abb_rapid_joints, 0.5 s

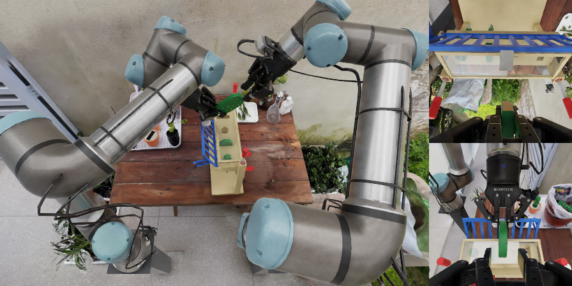R joints 77 -102 81 -58 -59 70, 386 -118 482, -4 54 -84, 100 6 -1, 42. L joints 49 -82 77 56 -237 -147, 381 -43 393, 5 -76 -64, 100 7 0, 15. Camera -134 -17 1036, 52 0 -85, 0 -100 0
T_ROB_R: MoveAbsJ [76.5,-102.1,81.2,-58.1,-58.9,70.1], vmax, fine, tool0;
T_ROB_R: g_MoveTo 42.4;
T_ROB_L: MoveAbsJ [49.0,-82.1,76.6,55.6,-237.0,-146.9], vmax, fine, tool0;
T_ROB_L: g_MoveTo 15.4;

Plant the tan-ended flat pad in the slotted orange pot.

T_ROB_R: MoveAbsJ [81.1,-103.9,88.8,-66.7,-58.0,75.3], vmax, fine, tool0;
T_ROB_R: g_MoveTo 42.2;
T_ROB_L: g_MoveTo 14.9;
